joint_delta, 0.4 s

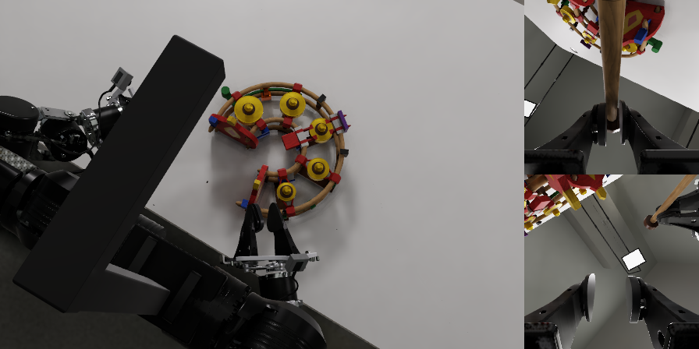R joints -21 42 -54 117 39 -8 32, 168 -29 211, 80 59 4, -51 66 55, 35. L joints -6 -86 63 126 -89 5 -24, 234 185 217, 77 -47 -43, 22 83 -51, 13. Camera 38 -107 1193, 18 11 -98, 53 -85 0

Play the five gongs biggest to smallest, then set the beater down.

R500500500500500500500501 L527772463521547598508487
